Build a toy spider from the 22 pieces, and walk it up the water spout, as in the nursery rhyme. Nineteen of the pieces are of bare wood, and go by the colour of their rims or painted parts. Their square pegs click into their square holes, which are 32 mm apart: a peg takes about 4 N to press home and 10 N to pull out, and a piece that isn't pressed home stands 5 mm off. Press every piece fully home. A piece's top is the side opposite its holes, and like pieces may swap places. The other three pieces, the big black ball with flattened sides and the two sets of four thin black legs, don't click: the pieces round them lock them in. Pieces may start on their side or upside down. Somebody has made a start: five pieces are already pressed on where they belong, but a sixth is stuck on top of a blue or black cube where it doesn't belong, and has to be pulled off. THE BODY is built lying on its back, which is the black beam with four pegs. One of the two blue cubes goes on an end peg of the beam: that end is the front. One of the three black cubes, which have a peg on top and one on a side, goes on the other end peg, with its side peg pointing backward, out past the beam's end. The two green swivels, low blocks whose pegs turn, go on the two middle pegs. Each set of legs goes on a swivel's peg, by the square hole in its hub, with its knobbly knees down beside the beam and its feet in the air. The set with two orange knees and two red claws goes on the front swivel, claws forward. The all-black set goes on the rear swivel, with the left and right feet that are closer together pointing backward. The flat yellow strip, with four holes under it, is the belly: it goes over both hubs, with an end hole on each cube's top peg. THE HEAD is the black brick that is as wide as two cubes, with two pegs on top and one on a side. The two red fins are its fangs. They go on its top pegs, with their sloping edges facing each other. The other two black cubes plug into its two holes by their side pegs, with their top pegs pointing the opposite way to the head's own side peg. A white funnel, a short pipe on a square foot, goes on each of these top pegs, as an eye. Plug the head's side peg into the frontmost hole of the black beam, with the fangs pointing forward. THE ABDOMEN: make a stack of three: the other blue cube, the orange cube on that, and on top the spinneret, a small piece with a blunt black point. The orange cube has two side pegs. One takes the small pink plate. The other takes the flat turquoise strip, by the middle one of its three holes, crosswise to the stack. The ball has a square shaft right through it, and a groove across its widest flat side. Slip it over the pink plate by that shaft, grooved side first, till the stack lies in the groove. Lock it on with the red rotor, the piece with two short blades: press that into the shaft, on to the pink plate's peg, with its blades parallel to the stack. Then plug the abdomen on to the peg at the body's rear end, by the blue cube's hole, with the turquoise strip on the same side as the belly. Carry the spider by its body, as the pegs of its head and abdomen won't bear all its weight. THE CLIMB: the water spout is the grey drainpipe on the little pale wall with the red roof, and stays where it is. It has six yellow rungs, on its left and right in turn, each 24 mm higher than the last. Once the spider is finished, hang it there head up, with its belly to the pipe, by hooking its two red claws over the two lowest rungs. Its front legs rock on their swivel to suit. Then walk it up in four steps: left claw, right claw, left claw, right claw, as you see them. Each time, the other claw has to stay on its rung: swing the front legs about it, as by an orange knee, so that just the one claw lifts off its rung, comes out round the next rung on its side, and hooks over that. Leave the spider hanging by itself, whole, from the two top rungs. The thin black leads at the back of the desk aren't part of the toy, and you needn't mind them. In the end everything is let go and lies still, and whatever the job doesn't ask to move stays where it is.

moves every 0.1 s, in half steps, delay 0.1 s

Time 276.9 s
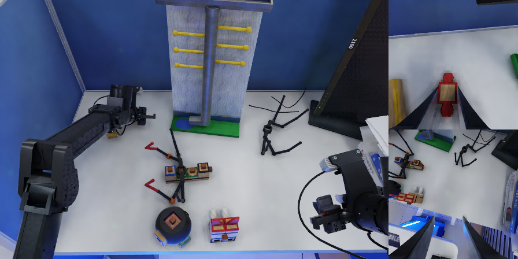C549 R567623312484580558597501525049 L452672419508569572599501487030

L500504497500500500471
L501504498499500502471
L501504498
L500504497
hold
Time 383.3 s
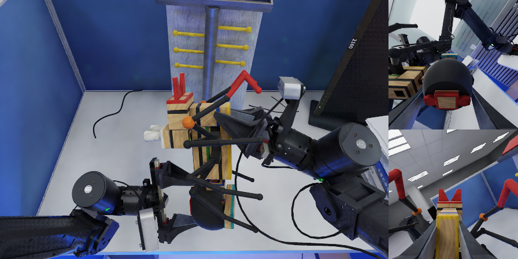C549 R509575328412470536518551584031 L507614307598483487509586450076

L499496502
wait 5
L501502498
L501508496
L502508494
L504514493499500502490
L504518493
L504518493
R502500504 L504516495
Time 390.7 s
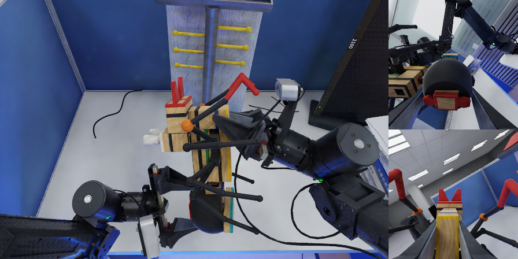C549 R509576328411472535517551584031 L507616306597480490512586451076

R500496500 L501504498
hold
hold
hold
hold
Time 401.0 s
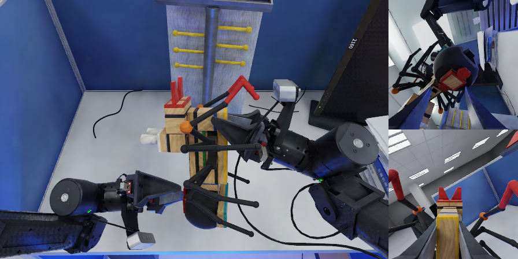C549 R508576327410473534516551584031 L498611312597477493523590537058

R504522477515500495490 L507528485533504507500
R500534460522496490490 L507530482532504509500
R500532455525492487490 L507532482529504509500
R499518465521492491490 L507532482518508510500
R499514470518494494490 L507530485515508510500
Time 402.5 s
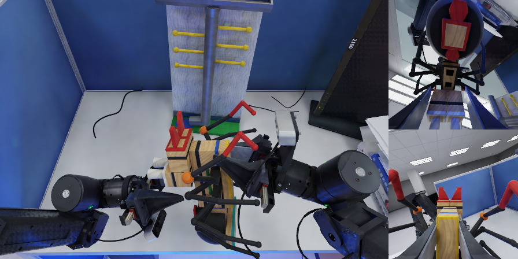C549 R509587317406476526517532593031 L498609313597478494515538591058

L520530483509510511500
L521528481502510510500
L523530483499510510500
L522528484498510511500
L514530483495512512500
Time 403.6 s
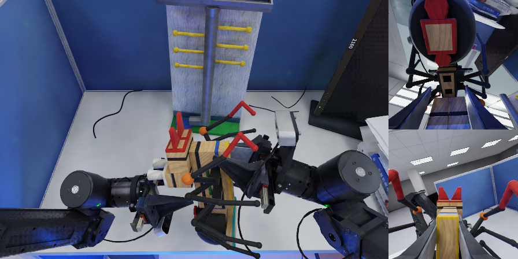C549 R509587316406476525517532593031 L502609312598479492513525596058

L504518490495508506500
L501508493
L501504496
hold
hold
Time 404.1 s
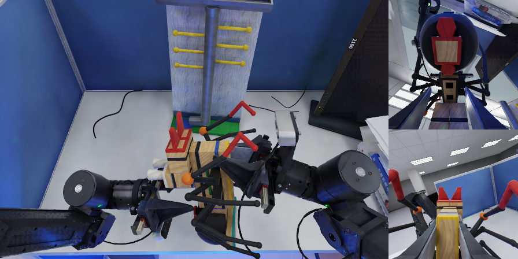C549 R509587316406476525517532593031 L503612311598482488516528595058

hold
L507500501502500504500
L517500502502502510500
L523496501503502508500
L521498500502502507500
L518498500
L513496503
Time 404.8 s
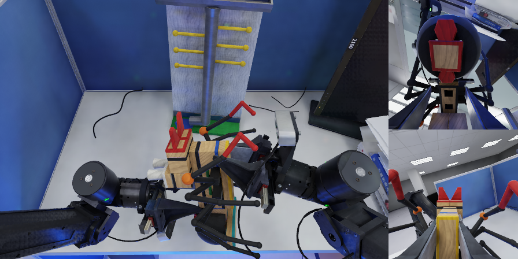C549 R509587316406476525517532593031 L507612310598488486517529594058

L513494503
L514492502
L514494502
L513496503
L507496504
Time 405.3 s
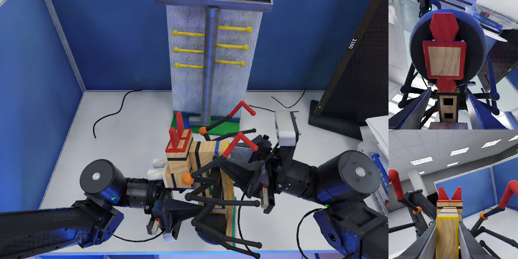C549 R509587316406476525517532593031 L510612310598488485517529594058

L503498505
L500498506502498501460
L500498506503498500460
L499496504503498500460
L500494503503498500470
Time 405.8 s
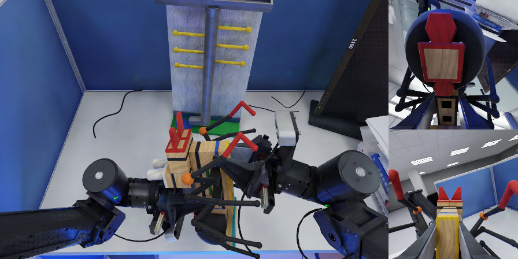C549 R509587316406476525517532593031 L511612310598489486517529594031

L500496503503498500470
L500496503501498498470
L500496503
L500496503
L500496503
L500496503
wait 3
R500504500500500500527
R500504500498500499527
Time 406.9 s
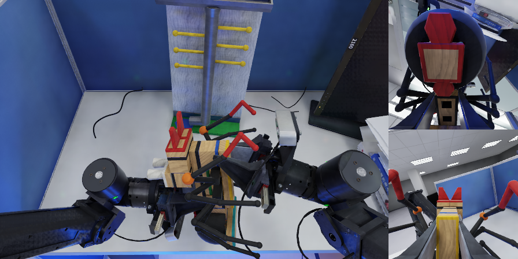C549 R509586316406476525517531594033 L511612310598489486517528595031

R521512494498500499522
R540528490494498498505 L498498496
R558530492497506495500 L498498496
R566526494498516493500 L498498496
R561526505498526490500 L500498494
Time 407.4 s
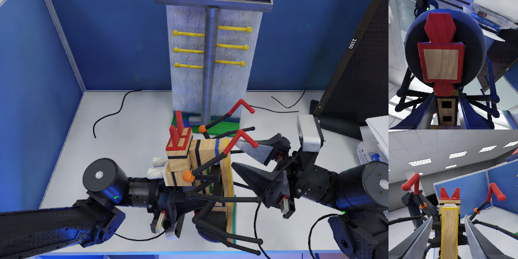C549 R519586315408474530522528593057 L511612311599489488515529595031

R554534517493534486500 L498498496
R547540528492538485479
R545544534490540484479
R542550537487540481488 L485494503498484499490
R541552535486540480500 L469492505497468497490
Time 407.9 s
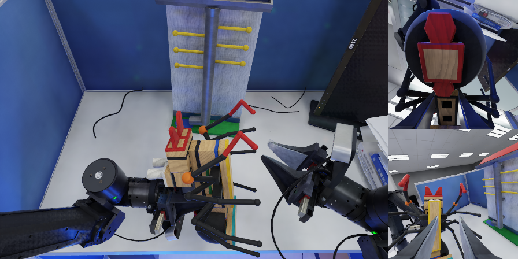C549 R532589319419480555550525583037 L510612310599489488515529595031

R540554537486538477500 L458494512497458497490
R538552535487536475500 L455500519496454499490
R535552539487534473500 L458508522496454502490
R533552544485534471500 L462512523496454502490
R521546558487528473500 L471514525497458503490
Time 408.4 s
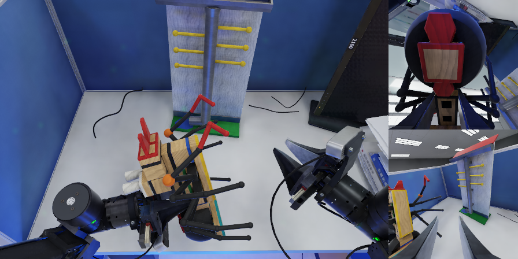C549 R541596328438496579577519561037 L500612311597488520485532593031

R511542570487522473500 L479512524497464503490
R505534562490516478500 L486508519499470502490
R497532561493512481500 L487506518500470503490
R488530566494510482500 L489506519500470503490
R487524555496506486500 L490504518500474503490
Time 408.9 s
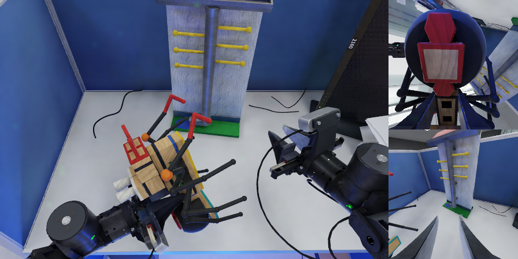C549 R543603344454512588589509546037 L496616316588493547458535584031

R488524548498504487500 L489506519500472506490
R487526549498504487500 L487506521502468507490
R489522531498502490500 L485508521501464508490
R495512509 L481510518499462510490
R496506499 L479508519501460511490
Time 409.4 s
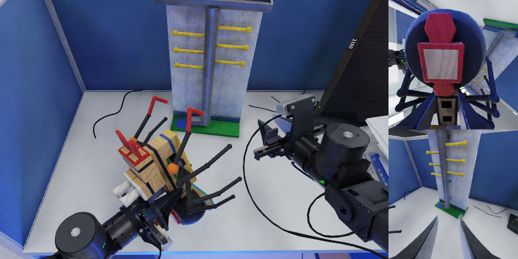C549 R541607355460516590591503541037 L492620321571501571433533566031

R496508499 L477506517502460513490
R496510499 L482500524503462515490
R494510498 L488494529503462515490
R497508497 L510486546502466513490
R497508497 L528484559504470511490
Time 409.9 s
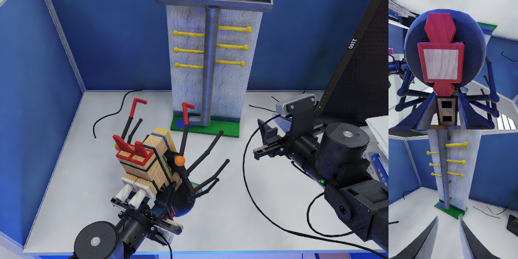C549 R541607355459516590591502541037 L488623326547509588413523544031

R498506499 L529482552503478508490
R500506500 L533486550503484505490
R500504500 L541492557502488504490
L547494562502488504490
L546500560502488504490
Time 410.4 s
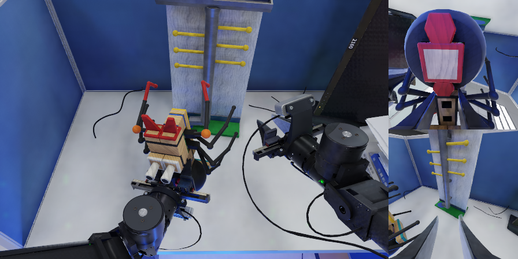C549 R541608355459517590591502541037 L498623341531512594405516528031

L543506561502488504490
L541510562503488505490
L527504539503492503490
L525508538503492503490
L531512550503490503490
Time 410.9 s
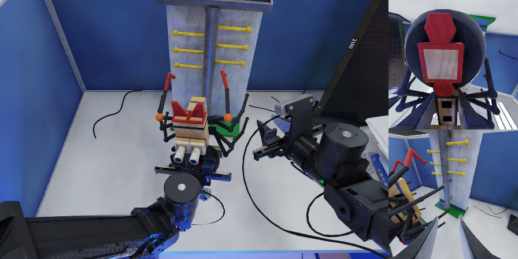C549 R541608355459517590591502542037 L506627353521513597403512520031

L537522558502490504490
L522512535502494501490
L515506532502494501490
L515504537503494500490
L516506540
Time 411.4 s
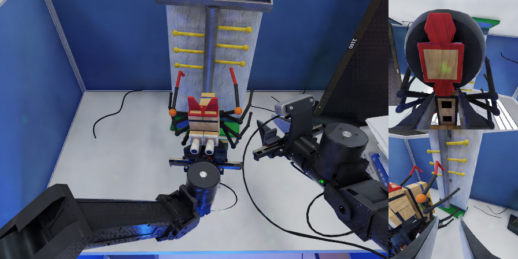C549 R541608355459517590591502542037 L512632362516514598401509514031

L512508532502496501490
L510498519
L508490515
L506488518
L506490521
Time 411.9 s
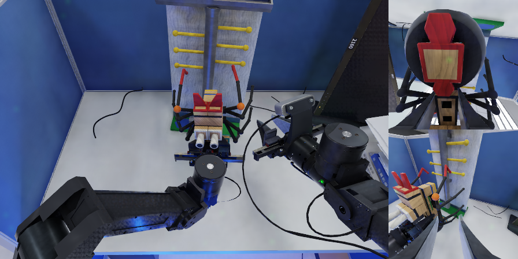C549 R541608355459517589591502542037 L513635368513514598401508512031

L504492520
L507492517
L508490518
L510488516
L506488511
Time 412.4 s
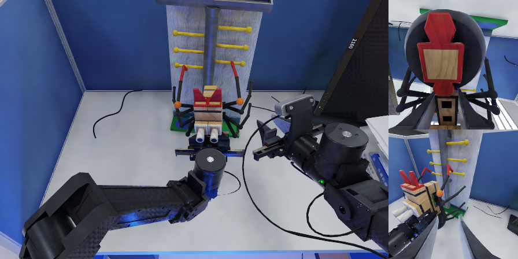C549 R541608355459517589591502542037 L514635372512514598401508511031

L506488505
L506488502
L506488502
L504488501
L504488501
L504490501
L504490501
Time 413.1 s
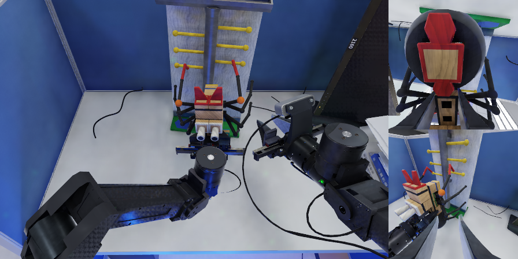C549 R541608355459517589591502542037 L514635373513514598401508512031

L502494501
hold
hold
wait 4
L496500510
L494500522498498499490
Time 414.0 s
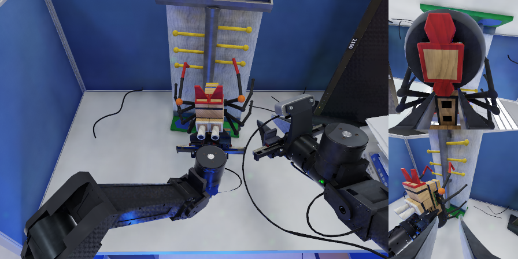C549 R541608355459517589591502542036 L515634373514513598401509512031

L498502530
L499510531
L501514533
L506514529
L508516525
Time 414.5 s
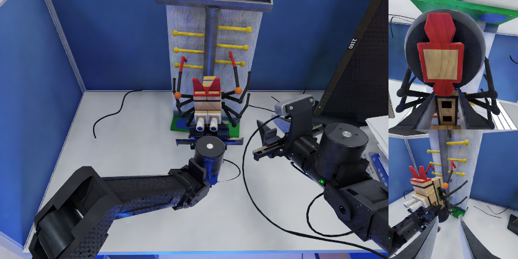C549 R541608355459517589591502542036 L514634380512513598401509511031

L504518520
L503522518
L501522520
L503520515
L501518508
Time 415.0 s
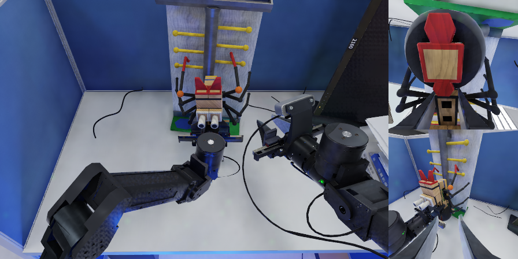C549 R541608355459517589591502542036 L515638385512514598401509511031

L502516504
L502514504
L502510504
L502508504503500500490
L500508503
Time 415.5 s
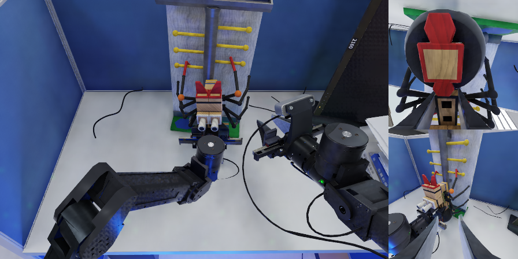C549 R541608355459517589591502542036 L515642386513514598401509512031

L499510504
L496510507505500504490
L494510510508500509490
L492510509509500513490
L495508506505500510490
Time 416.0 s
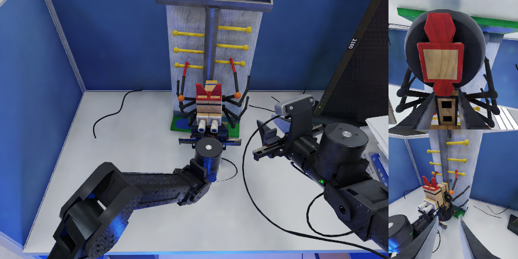C549 R541608355459517589591502542036 L515643387513510599401506512031

L497508503
L497508500
L497508500
L497508500
L498508499
L498506499
L500506500
L500506500
L500506500
L500506500
L498504499
L497504500
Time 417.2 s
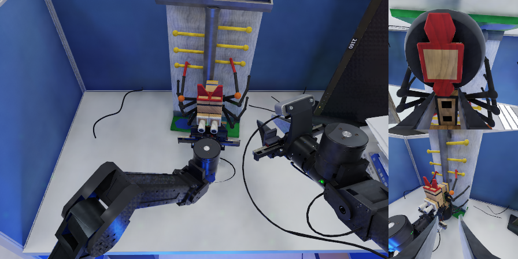C549 R541608355459517589591502542036 L514644388513508599401503513031

L497504500
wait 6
L500504500499500502526
L500506500499500502526
L497506476497500500521
L498506453
L499500433
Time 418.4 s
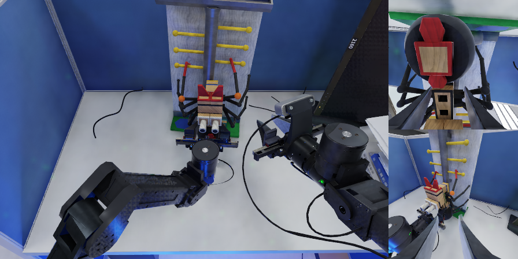C549 R541608355459517589591502542036 L512644384511509599401502511055

L500494426
L488490429493500496500
L477486432485498490500
L480490453487498491500
L474498457482496490481
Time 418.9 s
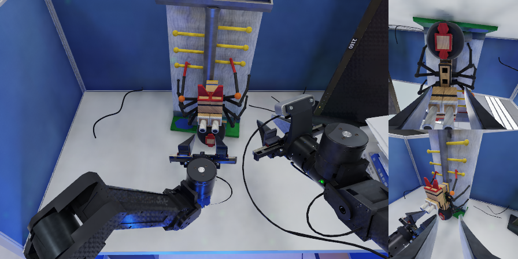C549 R541608355459517589591502542036 L508639369511512599401509509055

L462506449475496489481
L462500452476494488490
L461500453476494482500
L454502450473494476500
L469506465479498485500
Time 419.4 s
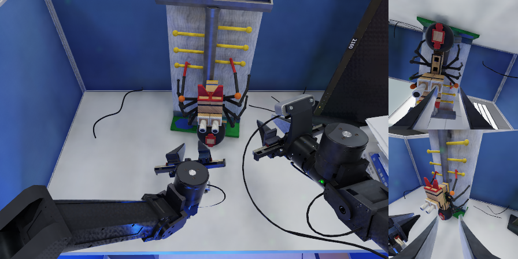C549 R541608355459517589591502542036 L499636359508524597403522502037

L483502477481500479500
L487502478479504472500
L489490482482504463500
L496488486483504462500
L502492489480506462500
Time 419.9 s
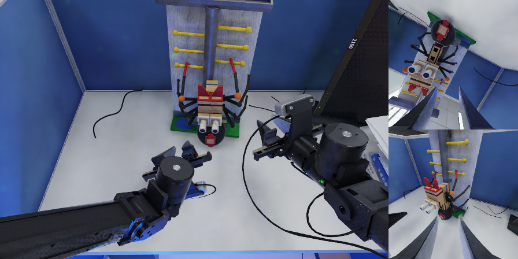C549 R541608355459517589591502542036 L493630355514532594411546497037

L504488490480506462500
L505484491480506462500
L506480490481506460500
L506480487481508460500
L506480487479508460500
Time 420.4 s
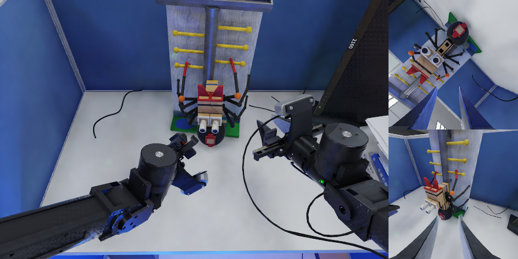C549 R541608355459517589591502542036 L493623353528536589433574492037

L507480485477506462500
L506480484477506462500
L504480480477508462500
L504478477476508461500
L504476477475508462500
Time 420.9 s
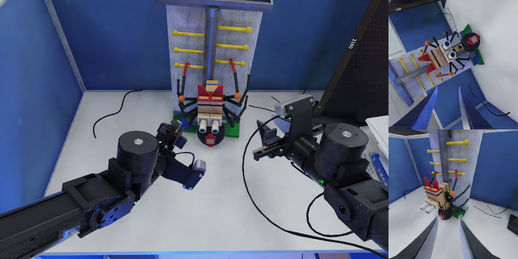C549 R541608355459517589591502542036 L492616350541536584456588483037

L502476476475506462500
L502478473473508464500
L501478472472508462500
L502478467470508464500
L500478466469508465500
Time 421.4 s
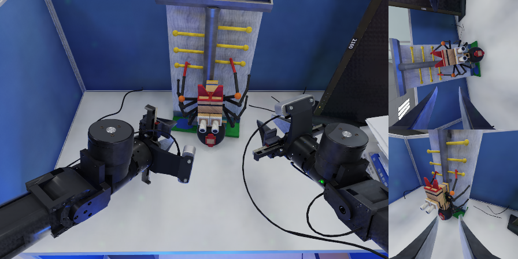C549 R541608355459517589591502542036 L491606345555534576487594468037

L500478463469508465500
L499478462469508465500
L499480462468508467500
L497478461466510466500
L497482461465508467500
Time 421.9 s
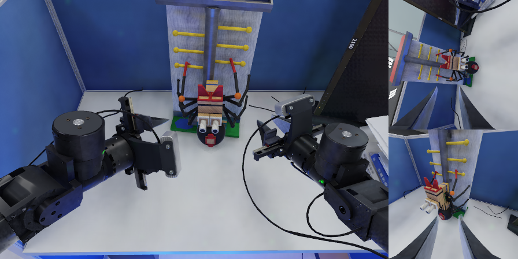C549 R541608355459517589591502542036 L489598338565531569509587452037

L499482462465508467500
L496486470464506469500
L495490475464506469500
L495498490464500469500
L497502500464498469500
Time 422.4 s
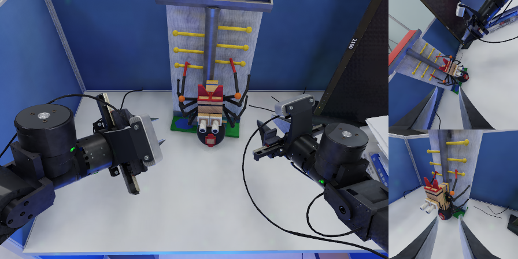C549 R541608355459517589591502542036 L486592333574527562530569434037

L496512520465494470500
L494518534467490471500
L491528550467486471500
L489534559470486471500
L486540562472484471500
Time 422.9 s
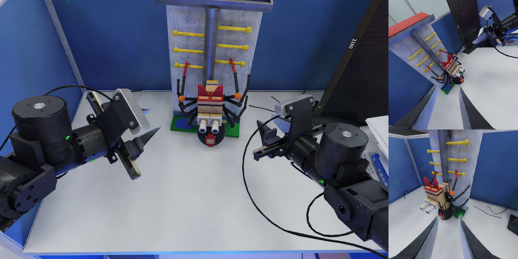C549 R541608355459517589591502542036 L482594341573524565552543426037

L485540561474484472500
L490528542480490480500
L490528536483492483500
L488530535484492481500
L490534533483492483500
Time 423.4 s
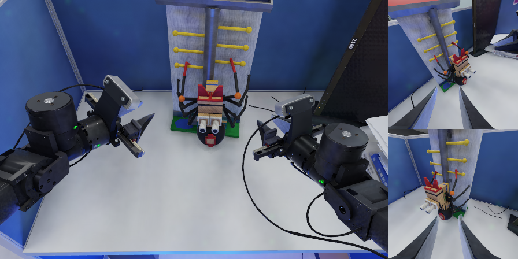C549 R541608355459517589591502542036 L477600354567521571568522430037

L495528524486496488500
L494524519489496491500
L497524516489498491500
L495522515489498491500
L498522511491500492500
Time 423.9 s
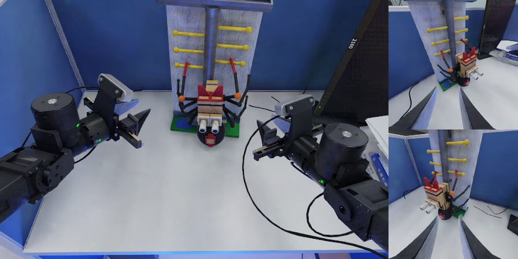C549 R541608355459517589591502542036 L474603360563519575575511434037

L501520508492500493500
L501520508491500495500
L501520508491500495500
L499520510493500496500
L502516504494502498500
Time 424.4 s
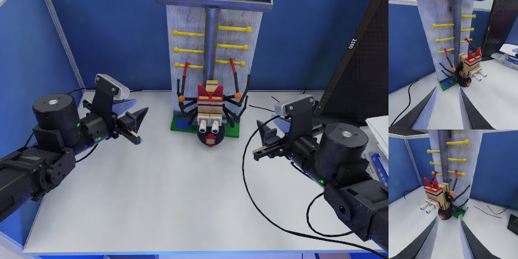C549 R541608355459517589591502542036 L472605363562519576577505436037

L506514500496504499500
L507514498494504500500
L508514497494504500500
L508516497494504500500
L507514498494504500500
L507512498494504500500
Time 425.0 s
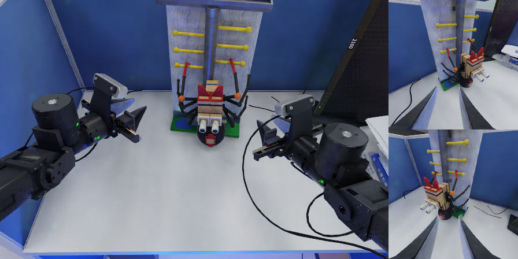C549 R541608355459517589591502542036 L471606364561519577578504437037

L505508497
hold
hold
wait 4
L511508520504502493500
L523516541509502484500
